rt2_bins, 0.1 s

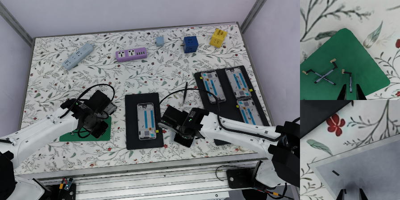R 182 -146 20, -1 -1 -100, 86 -50 0, 20. L 239 208 27, 0 1 -100, -67 -74 0, 13. Camera 62 1 790, 36 -2 -93, -8 -100 0

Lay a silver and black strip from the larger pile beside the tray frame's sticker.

0 128 128 128 128 128 128 203 128 128 128 128 128 128 221
